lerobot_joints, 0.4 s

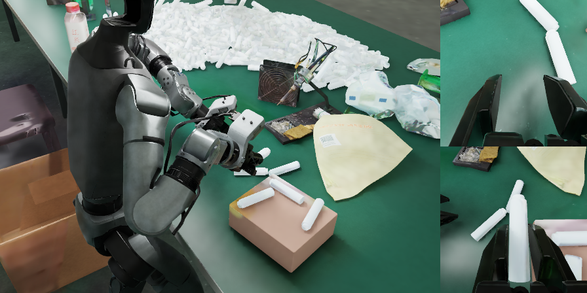R joints 11 -43 -29 -58 81 63 -22, 217 -177 110, 77 21 -60, 23 -97 -4, 17. L joints -69 46 -85 -25 -89 12 43, 253 -40 41, 52 -56 -64, -67 -74 10, 40. Camera -211 -748 693, 40 68 -61, 86 -51 0
{"right_j1.pos": 10.9, "right_j2.pos": -43.0, "right_j3.pos": -28.5, "right_j4.pos": -58.0, "right_j5.pos": 81.0, "right_j6.pos": 63.2, "right_j7.pos": -21.7, "right_grip.pos": 21, "left_j1.pos": -69.0, "left_j2.pos": 46.0, "left_j3.pos": -85.2, "left_j4.pos": -24.6, "left_j5.pos": -88.8, "left_j6.pos": 12.3, "left_j7.pos": 43.1, "left_grip.pos": 49}

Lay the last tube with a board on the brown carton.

{"right_j1.pos": 16.3, "right_j2.pos": -41.3, "right_j3.pos": -35.3, "right_j4.pos": -56.9, "right_j5.pos": 93.0, "right_j6.pos": 60.3, "right_j7.pos": -38.5, "right_grip.pos": 4, "left_j1.pos": -67.9, "left_j2.pos": 30.7, "left_j3.pos": -82.8, "left_j4.pos": -19.0, "left_j5.pos": -89.6, "left_j6.pos": 13.4, "left_j7.pos": 58.8, "left_grip.pos": 51}
